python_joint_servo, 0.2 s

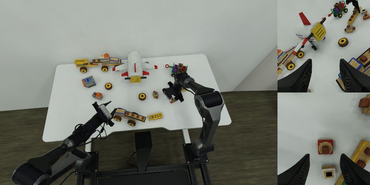R joints 10 111 -70 0 53 -102, 344 -239 58, 0 0 -100, 92 39 0, 49. L joints -29 57 -12 18 -23 20, 245 144 192, 75 -57 -35, -66 -56 -50, 45. Camera -145 19 1007, 50 -3 -87, -7 -100 -1
right.servo_j([0.179, 1.941, -1.216, -0.008, 0.931, -1.781])
right.gripper.move(0.049)
left.servo_j([-0.514, 1.002, -0.204, 0.308, -0.401, 0.353])
left.gripper.move(0.045)

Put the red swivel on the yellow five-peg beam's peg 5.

right.servo_j([0.180, 1.955, -1.205, -0.005, 0.906, -1.782])
right.gripper.move(0.050)
left.gripper.move(0.046)
